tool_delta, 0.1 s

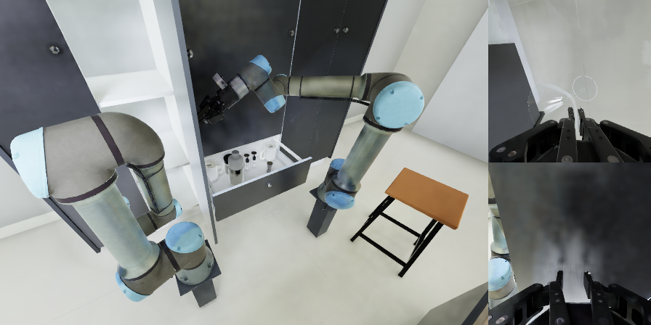R -171 339 669, -78 54 -31, -46 -17 87, 35. L -553 833 441, -36 93 3, 30 15 -94, 8. Camera 821, 0 63 78, 100 0 0

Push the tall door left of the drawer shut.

R504500506500500500501 L500499500500500495492
